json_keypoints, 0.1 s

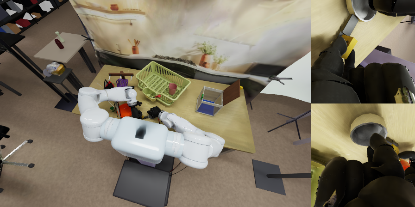R 307 64 47, -33 55 -77, -85 -52 0, 0, tips 27 -138 198, 15 -152 182, -4 -126 111, 10 -126 101, 20 -115 89. L 283 146 34, 25 -19 -95, -92 -34 -17, 8, tips 19 146 191, 21 157 180, -1 135 104, 16 126 89, 28 121 85. Camera -138 -92 1042, 50 12 -86, 24 -97 0
{"right": {"points": [347.3, -1.2, 138.6, 315.8, 69.7, 46.6, 298.7, 59.3, 46.5], "thumb": [26.9, -137.8, 198.4], "index": [15.5, -151.7, 181.7], "middle": [-4.4, -125.7, 110.6], "ring": [9.8, -126.2, 101.3], "little": [19.9, -115.4, 89.1]}, "left": {"points": [253.7, 168.6, 148.3, 270.5, 141.4, 31.9, 296.0, 151.0, 36.6], "thumb": [18.9, 146.3, 190.9], "index": [20.9, 157.3, 179.8], "middle": [-1.3, 134.6, 104.1], "ring": [15.9, 126.1, 88.6], "little": [28.5, 121.4, 84.9]}}

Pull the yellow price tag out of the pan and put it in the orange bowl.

{"right": {"points": [351.7, 0.5, 133.7, 318.4, 70.6, 41.7, 301.6, 59.7, 41.6], "thumb": [26.7, -137.9, 198.5]}, "left": {"points": [253.5, 168.7, 148.4, 273.9, 142.8, 32.6, 292.3, 149.7, 36.0], "thumb": [18.5, 146.3, 191.0], "index": [20.7, 157.7, 180.1]}}
